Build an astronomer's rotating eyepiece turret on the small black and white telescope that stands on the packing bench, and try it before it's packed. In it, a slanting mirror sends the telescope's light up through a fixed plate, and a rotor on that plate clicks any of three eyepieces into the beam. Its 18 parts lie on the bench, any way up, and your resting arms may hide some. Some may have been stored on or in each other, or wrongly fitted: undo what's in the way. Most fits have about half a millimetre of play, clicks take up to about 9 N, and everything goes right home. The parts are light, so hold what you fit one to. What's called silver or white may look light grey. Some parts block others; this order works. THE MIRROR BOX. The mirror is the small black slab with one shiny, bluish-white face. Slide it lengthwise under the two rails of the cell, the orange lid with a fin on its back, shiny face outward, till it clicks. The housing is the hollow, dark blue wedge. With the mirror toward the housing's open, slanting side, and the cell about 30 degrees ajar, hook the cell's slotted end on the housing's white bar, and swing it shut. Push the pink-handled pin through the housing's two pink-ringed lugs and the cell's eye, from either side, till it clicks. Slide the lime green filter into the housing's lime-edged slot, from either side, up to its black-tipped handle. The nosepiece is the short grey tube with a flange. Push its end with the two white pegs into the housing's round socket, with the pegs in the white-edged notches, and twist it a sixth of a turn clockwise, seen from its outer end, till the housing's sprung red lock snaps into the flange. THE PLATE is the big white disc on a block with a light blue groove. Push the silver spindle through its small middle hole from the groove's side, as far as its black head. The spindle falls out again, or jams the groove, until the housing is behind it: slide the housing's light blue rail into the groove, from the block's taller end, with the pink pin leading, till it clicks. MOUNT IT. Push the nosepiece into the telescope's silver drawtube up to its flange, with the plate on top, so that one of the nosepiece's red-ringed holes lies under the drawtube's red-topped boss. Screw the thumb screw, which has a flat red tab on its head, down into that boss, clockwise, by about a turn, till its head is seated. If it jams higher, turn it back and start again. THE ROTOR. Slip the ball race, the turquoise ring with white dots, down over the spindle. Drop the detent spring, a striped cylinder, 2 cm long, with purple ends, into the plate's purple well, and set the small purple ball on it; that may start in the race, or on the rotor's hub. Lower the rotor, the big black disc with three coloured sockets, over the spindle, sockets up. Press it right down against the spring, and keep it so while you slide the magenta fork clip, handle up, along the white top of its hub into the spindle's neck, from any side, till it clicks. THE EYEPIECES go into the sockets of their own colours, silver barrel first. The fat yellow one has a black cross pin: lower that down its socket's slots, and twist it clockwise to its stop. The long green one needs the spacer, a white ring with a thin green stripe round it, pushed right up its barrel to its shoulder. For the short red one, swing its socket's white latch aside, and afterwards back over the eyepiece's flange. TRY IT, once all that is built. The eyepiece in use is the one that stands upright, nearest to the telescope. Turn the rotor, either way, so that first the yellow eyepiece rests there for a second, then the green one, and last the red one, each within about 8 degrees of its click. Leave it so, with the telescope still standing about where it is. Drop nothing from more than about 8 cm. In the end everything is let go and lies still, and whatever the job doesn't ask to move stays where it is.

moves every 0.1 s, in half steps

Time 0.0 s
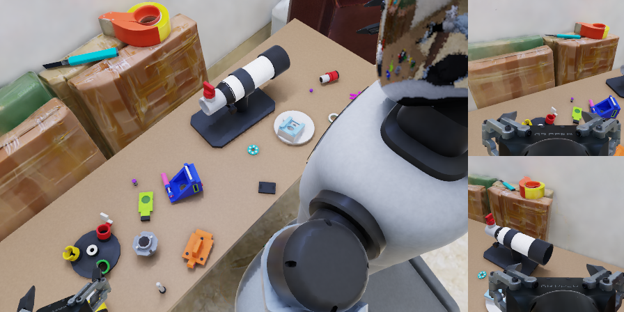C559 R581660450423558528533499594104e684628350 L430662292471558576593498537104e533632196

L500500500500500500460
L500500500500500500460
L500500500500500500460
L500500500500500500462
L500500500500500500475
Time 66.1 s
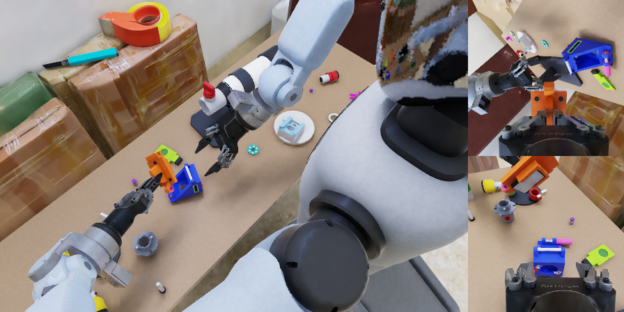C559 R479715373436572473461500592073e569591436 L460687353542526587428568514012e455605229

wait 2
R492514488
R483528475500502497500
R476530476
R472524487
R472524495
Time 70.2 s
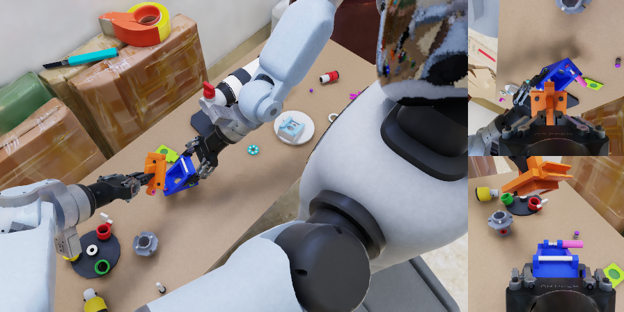C559 R466718366434570473461499592060e562603435 L456688354552558563415535539012e450594239

R491480492498500513490 L488494508493526528490
R491482492496500514490 L487496506492526531490
R492484491496502514490 L487496506492526531490
R493486493496502511490 L490494506493524528490
R494486490496500511490 L491496505491526529490
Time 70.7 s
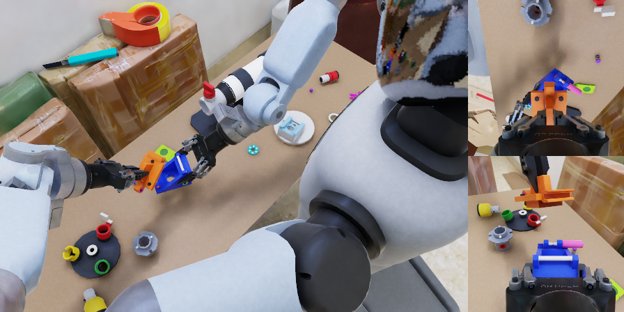C559 R462712365425560472462495592060e564606435 L452687354546576545419515557012e448585249

R490484495496500514490 L491496505492526531490
R492486494496500514490 L491494505494526529490
R492488497498500513490 L491496505493526528490
R492488497498500513490 L491496505491526529490
R490488498498502513490 L491496505492526531490
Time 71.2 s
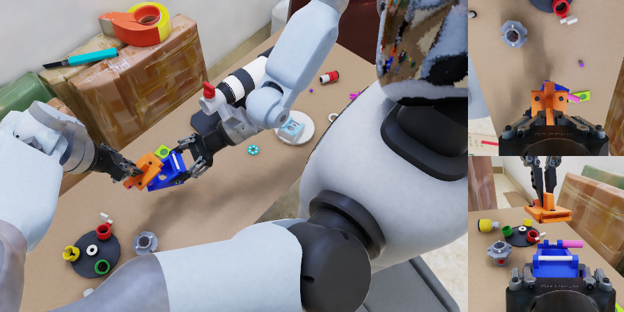C559 R459707363418548471463492592060e565609436 L449687355533590530432500574012e448576258

R492490497496502511490 L491496505492526531490
R490488495495500512490 L491496505491526529490
R489486496496500514490 L491498505491526529490
R489488499498502513490 L490498504493526528490
R493494498498502507490 L497498503496516517490
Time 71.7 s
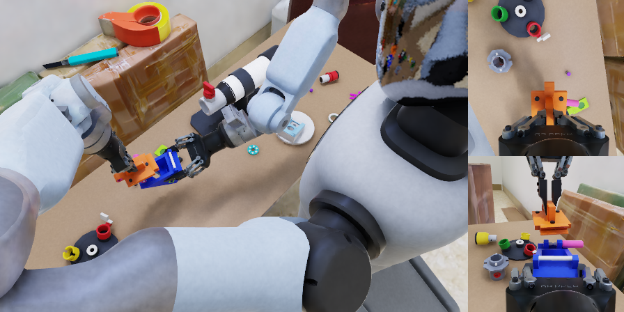C559 R456703363413539470464490593060e565613436 L446686356515597519451491587012e451567266

R495492497498500507490 L499500501495514515490
R492488494498500510490 L493502501493518519490
R493492495498500510490 L497498503495518518490
R497498497e488498495 L503500503496510511490
R500500500e488492495 L510502505498504504490
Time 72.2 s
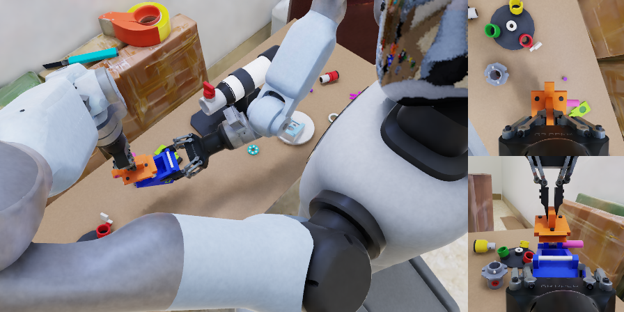C559 R454701362410532470465489593060e564614436 L445686356505599514461489592012e453563271

L511504506500504503490
R500500500 L511504506
L511504504500504503490
L511504504
L512504505498502504490
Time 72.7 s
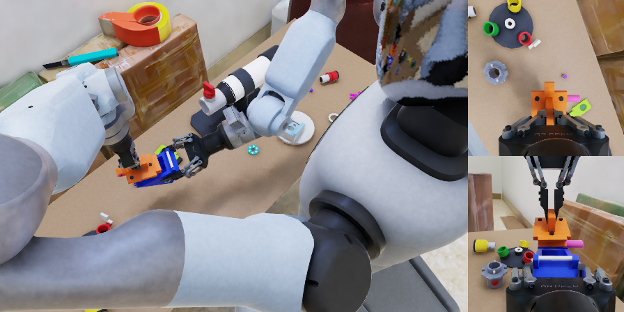C559 R454701362410533470465489593060e564613435 L447686357503599514463488592012e453562272

L511504506
R499498499 L514504506499504501490
L511504504
L511504506499504501490
L511504506
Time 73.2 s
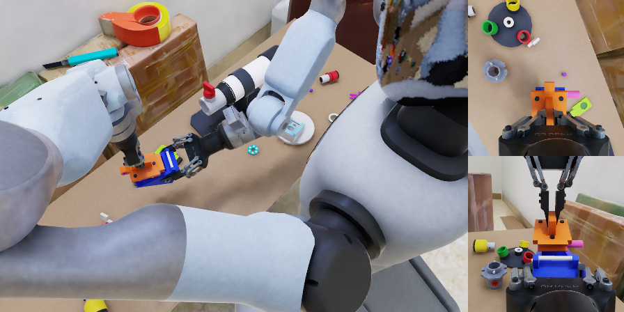C559 R454701362410533470465489593060e563613435 L450687358502599513465489593012e453561274

R499498499500500503490 L512504505500502503490
L508504503
L507502502
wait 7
L503500503
L502500506
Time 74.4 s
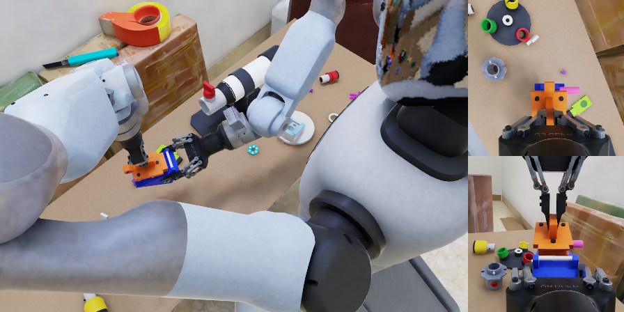C559 R454700362410531470465489593060e563614435 L451687359501599513465488593012e453561276

L502500506
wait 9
L501500501
L503500500
L504500502
L506500500
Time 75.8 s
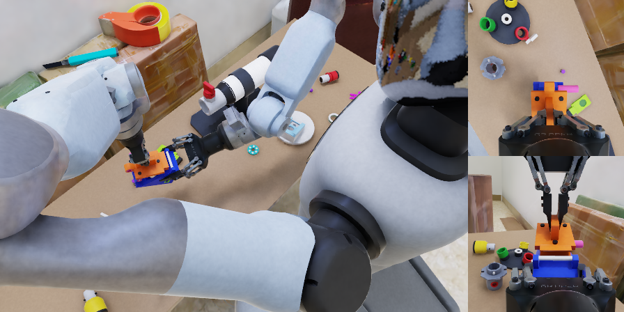C559 R454700362410531470465489593060e563614435 L452687360501599513465488593012e453561277

L507500502
L508502503
L508502503
L508502501
L511502501
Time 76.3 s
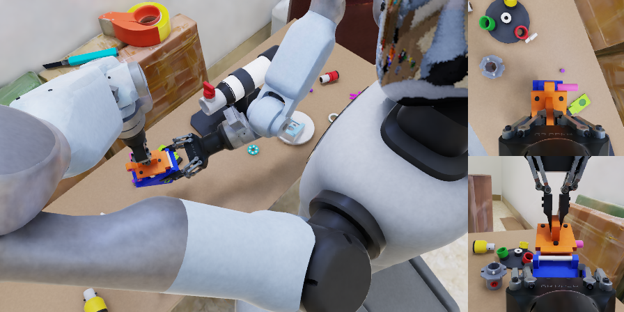C559 R454701362410532470465489593060e563614435 L452687360500599513465488593012e453561277

L513502502
L514502504
L517502504
L517502504
L500500500500500500490
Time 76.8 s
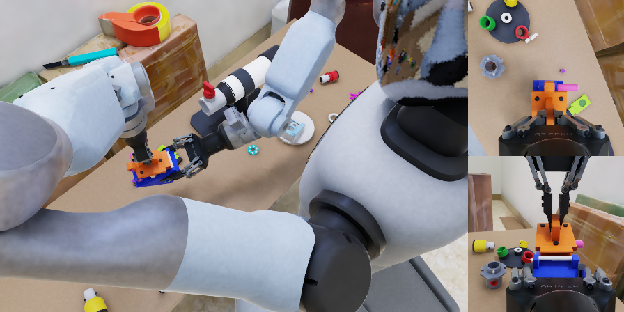C559 R454701362410532470465489593060e563614435 L453687361500599513465488593012e453561278

R499496499
R499496499
R499496499
L499498499
L495498497
L493498495
L493498495
L492496494
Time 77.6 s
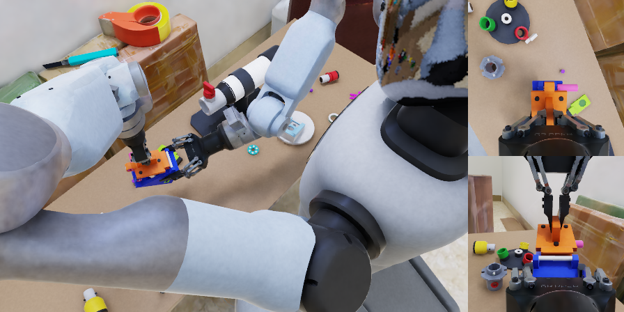C559 R454700362410531470465489593060e563614435 L452687360500599513465488593012e454560277

L489496494
L488496495
L489498496
L492498497
L495500497
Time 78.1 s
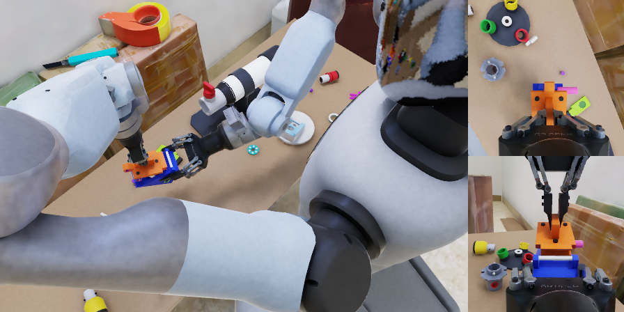C559 R454700362410531470465489593060e563614435 L450687360500599513465488593012e454560277

L495500497
L496500498
L496500498
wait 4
L503500500
L507500502499502499490
L507500502
L505500503
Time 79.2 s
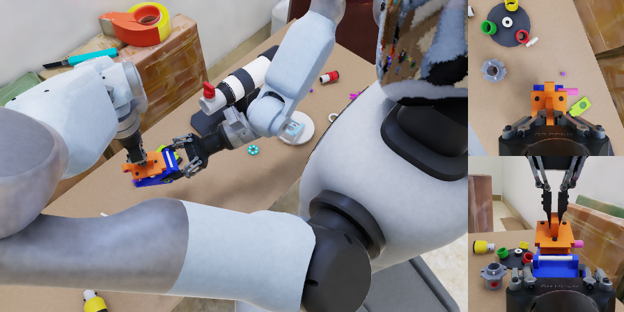C559 R454700362410531470465489593060e563614435 L450686359500599512465489593012e454560276

L505502503
L505502503
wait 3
L503502500
L506502500501500499490
L507502502
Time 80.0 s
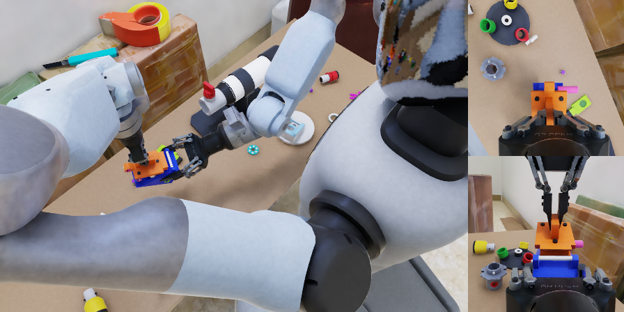C559 R454700362410531470465489593060e563614435 L451687360501599512465489593012e454560277

L506502500
L506502500
L506502500
L507502502
L507502502
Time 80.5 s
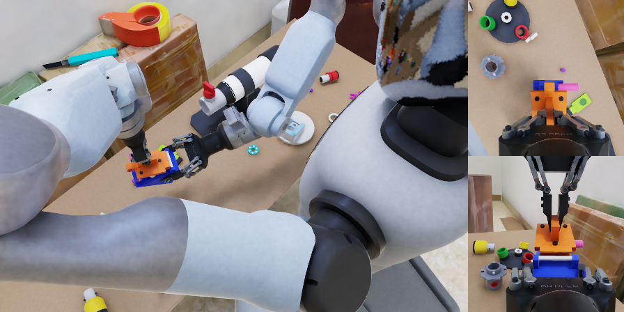C559 R454700362410531470465489593060e563614435 L453687360501599513465488593012e453561277

L507502502
L507502502
L507502502
L507502502
L507502502
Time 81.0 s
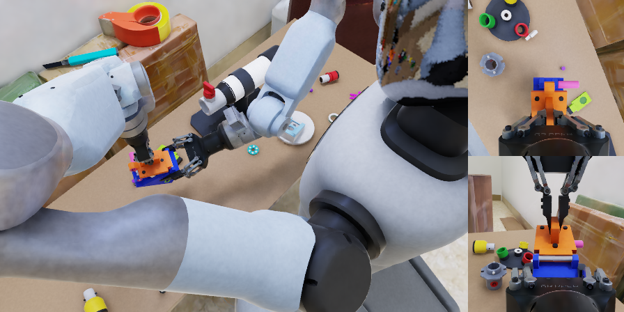C559 R454700362410531470465489593060e563614435 L454687361501599513465488593012e453561278

L510502502
L508500503
L510500502
L511502504
L508502503
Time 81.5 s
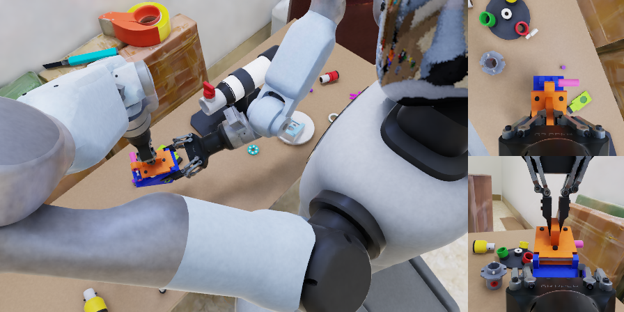C559 R454701362410532470465489593060e563614435 L455688361501599512465488593012e454560279

L512502505
L515500505
L515500505
R497498497 L500500500500500500490
R497498497
R499496496
R499496496
R497496497497500503490 L500500500502502496490
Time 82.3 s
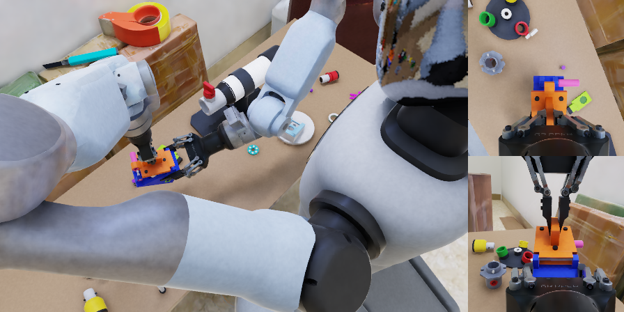C559 R454701362410532470465489593060e564614435 L455688361500599512465489593012e453561279

R496494496497500505490 L500502500503502492490
R496494496497498508490 L500504500505502490490
R496494496496498511490 L500504500505502490490
R497494497495498512490 L500504500505502488490
R499496496495498512490 L501506501505500488490
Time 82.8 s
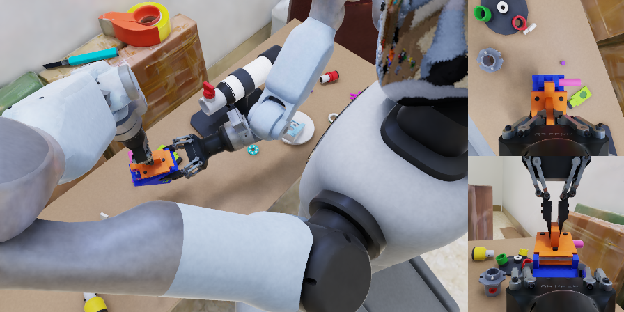C559 R453699362408523468465489593060e564618435 L454689361509598516466488593012e452563276

R497496497495498510490 L501506501505500490490
R499498496497498508490 L503504500503500492490
R499496496498498507490e513524502 L501504499502500493490
R499498496497498505490e514524501 L501504499502500493490
R500496497497500505490 L501502501503500495490
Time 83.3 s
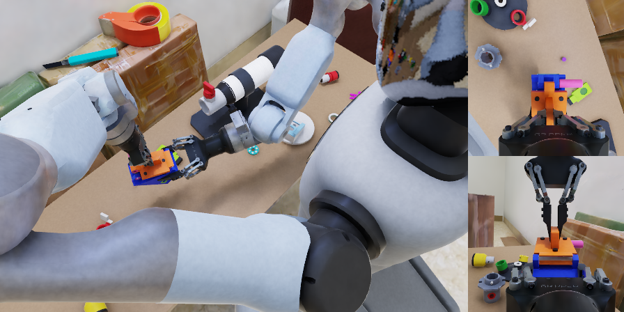C559 R453699361407516467465489593060e566623435 L454689361515597518466488593012e450566274

R499496499497500505490 L501502501503500495490
R500496497497498505490
R500498497 L500502500502500496490
R500498497 L501502499
R499498496500500503490 L501502499502500496490
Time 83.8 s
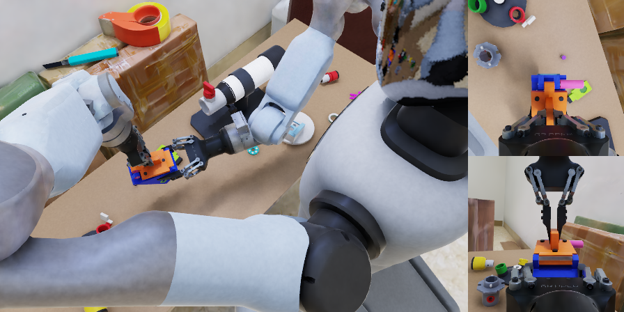C559 R453698361407513466465489593060e566625435 L454690362517597519466488593012e450567273

R500498497e508514501
Re508510501
hold
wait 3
L499500499
L499500499500500500514
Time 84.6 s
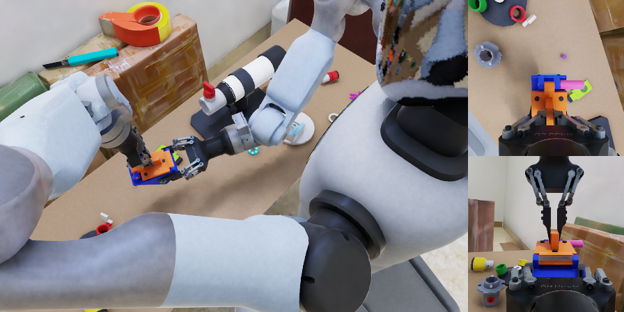C559 R453698361407512466465489593060e567627435 L454690361518596519466488593012e450567272

L499500499500500500510
L499500499500500500508
hold
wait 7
L497488497
L495476494
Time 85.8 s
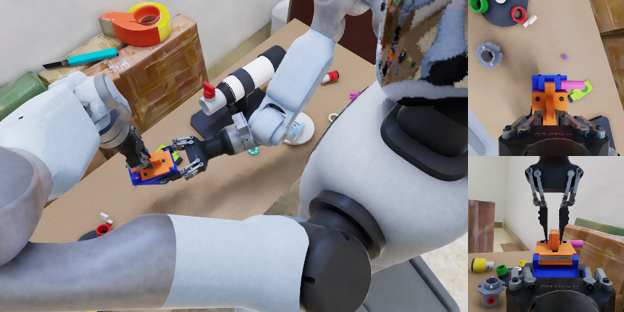C559 R453698361407512466465489593060e567627435 L454689361518596519466488593021e450567271

L495470497
L497476500
R506502498503498500490 L496478498500496497500
R510504496507496502490 L496474496499490496500
R514506495508496501490 L490470495497488497500
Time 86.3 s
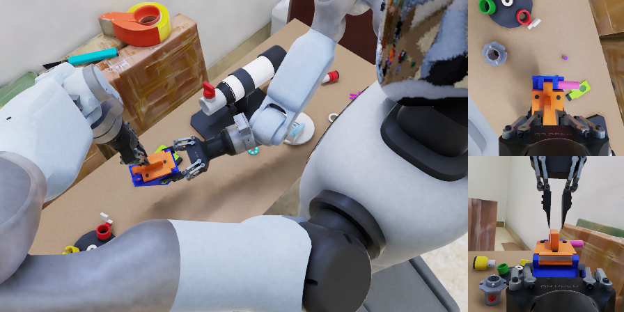C559 R454698360407512465464486592060e567627435 L453682359519596519462490592021e452565268

R513504497508498501490 L492468497497488497500
R509502495507498502490 L492478499499492499500
R515504492511496501490 L494490500497488497506
R523506490518494503490 L497498500498482494506
R529506488520494504490 L497500500498480494500
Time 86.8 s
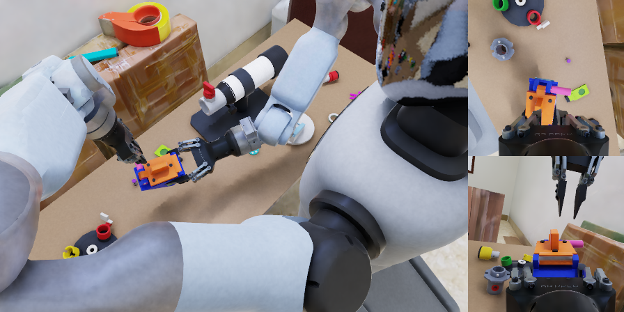C559 R458699359408513464461475589060e568625436 L452679358520596519451494587026e452564267

R526508490517494501490 L497500500496482496500
R523506493514494501490 L494502500493476493500
R519502494515496502490 L493502498491468490500
R513504497508498501490e485482498 L495504497491466490500
R507500496e482484495 L495504497492466488500
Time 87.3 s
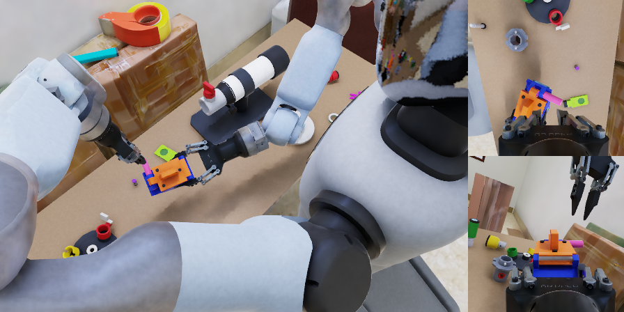C559 R462700357409516462459465584060e567622436 L451679358523596518432502573026e452565267

L493504498492466488500
L492504497491464490500
L493502498491464490500
L493502498492464488500
L493504498492464488500
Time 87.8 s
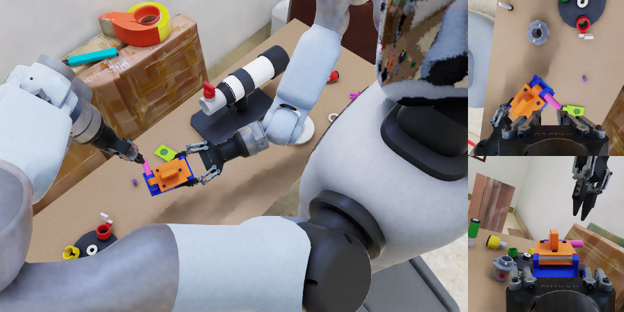C559 R463700357409516462459465584060e566621436 L449679357527594519412516545026e451566267

L492504497491464490500e508486512
Re489494496 L493504498491466490500e512476519
Re489492496 L488502495491466492500
L490502495492464491500
L492502497491464490500e512478516
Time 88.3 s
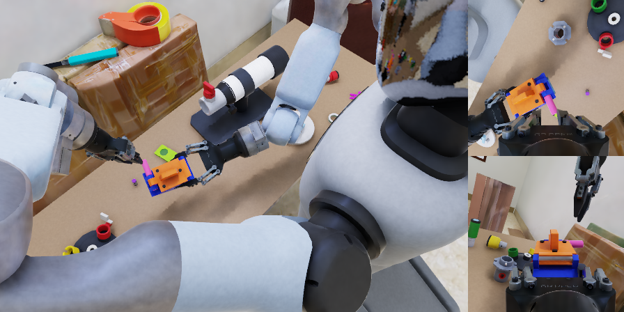C559 R463700357409516462459465584060e565620435 L448680356531593521405529512026e452564268

L492502497491466490500e517468528
L488502495491466492500
L489502494491464490500
L493502495491466490500e515474526
L494506500495478494500e520466541
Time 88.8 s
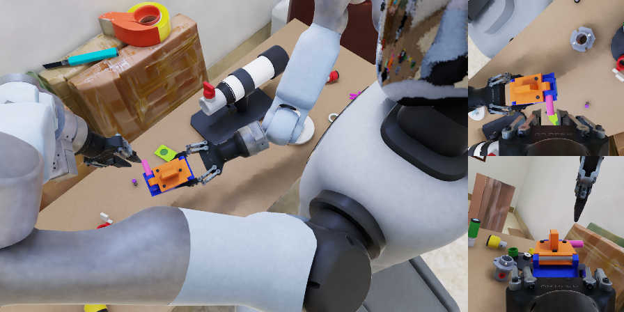C559 R463700357409516462459465584060e565620435 L447681356533591524409538482026e455559273

L495510497496492501500
L500512500
L505510503499498499500e516478542
L505510503499496499500e522472552
L500512497
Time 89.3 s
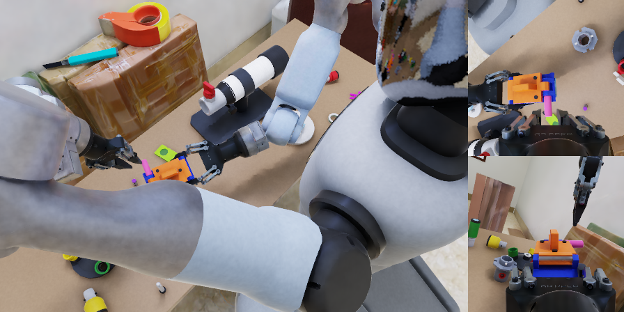C559 R463700357409516462459465584060e565620435 L447683356532591525410538478026e459554282

L501510499497496500500
L504510502e517484544
L504512502499498499500e523480557
L500512497
L501512499497496500500
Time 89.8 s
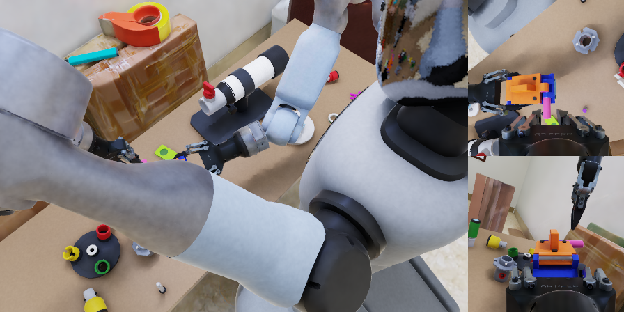C559 R463700357409516462459465584060e565620435 L448685356532591525411538475026e461551289

L504510502e513492536
L506508500e519488545
L502506496
L500504497
hold
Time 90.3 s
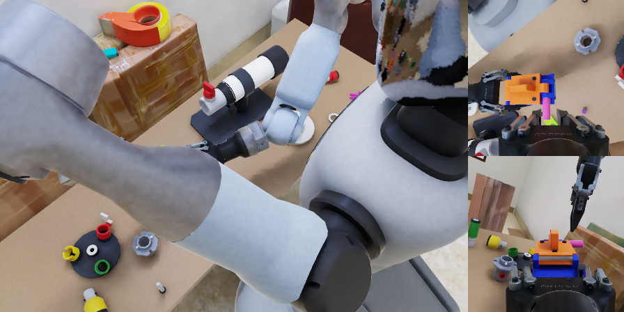C559 R463700357409516462459465584060e565620435 L448686356532591524411538474026e464550294

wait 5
L504506504499498499500
L505510509
L507512507
L504510507e509500535
L505510506e511500536
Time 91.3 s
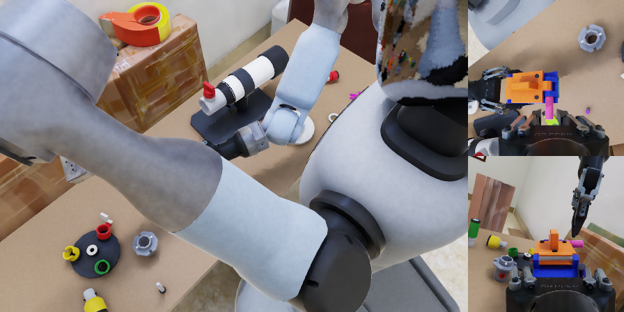C559 R463700357409516462459465584060e565620435 L449688359533591525412539473026e464551298

L501512499
L501512499
L503510500
L503510500
L504508502
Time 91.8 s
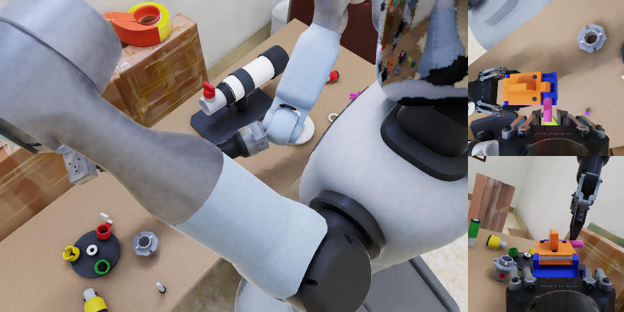C559 R463700357409516462459465584060e565620435 L450690359532591524412538473026e464551301

L507508502
L507510502
L507510502
L504510502
L505508503
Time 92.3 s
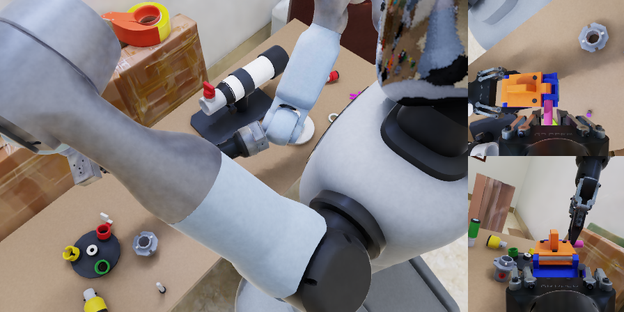C559 R463700357409516462459465584060e565620435 L451693359533591524412539473026e464552302

L505510503
L504506502
L503502500499500499474
L500500500499500499474
L500500500500500500483
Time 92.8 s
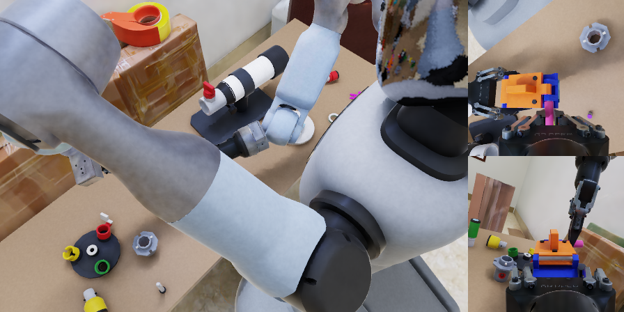C559 R463700357409516462459465584060e565620435 L451694359533591524412539473015e463553303

L500500500500500500487
L500500500500500500487
L500500500500500500487
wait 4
L498498504
L497496508
L495496510
L497498505
L497498505
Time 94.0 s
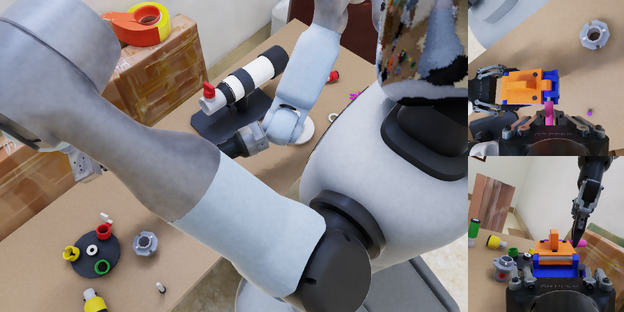C559 R463700357409516462459465584060e565620435 L451693361533591524412539473015e463553303

L497498508
L495498510
L498498507
L498498507
L497498508
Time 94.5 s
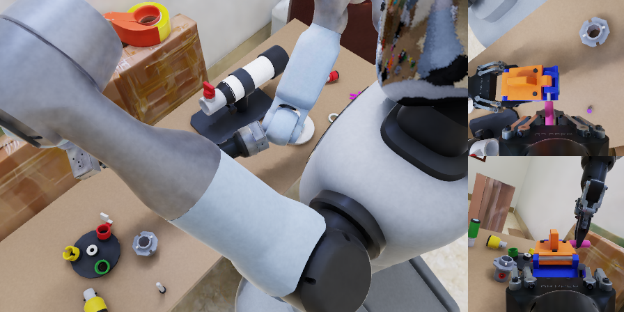C559 R463700357409516462459465584060e565620435 L450693362533591524412539473015e463554304

L495498510
L498498507
L497498508
L497496508
L495496510
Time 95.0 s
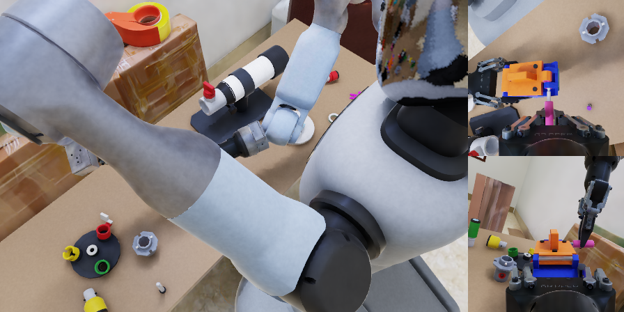C559 R463700357409516462459465584060e565620435 L449692364533591524412539473015e463554305

L498498507
L498498507
L498498507
L497498508
L498500507
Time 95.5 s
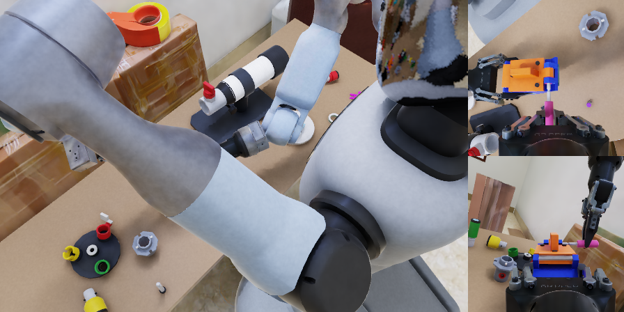C559 R463700357409516462459465584060e565620435 L448691366533591524412539473015e463554305

hold
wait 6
L502500496
L503502495
L505504490
L505504488
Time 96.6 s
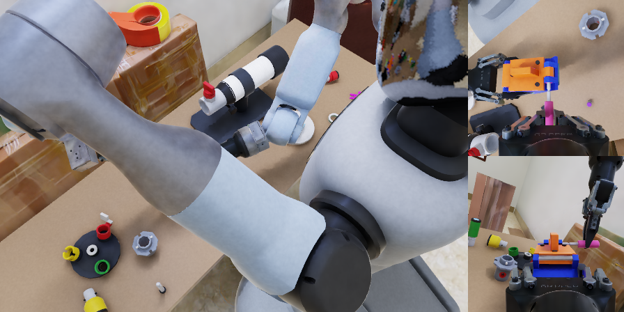C559 R463701357409517462458465584060e565620435 L448692366533591524412539473015e463554306

L506504486
L506504486499502499490
L506504486
L505504488
L505506485
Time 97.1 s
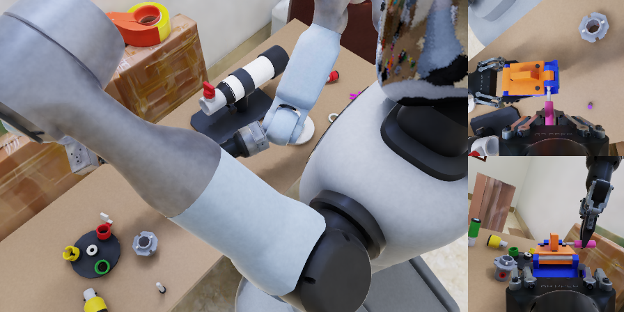C559 R463700357409516462458465584060e565620435 L449692364533591524412539474015e463554305

L508506482
L510508481
L510508481
R497498503 L510508478
R497498503 L511508477
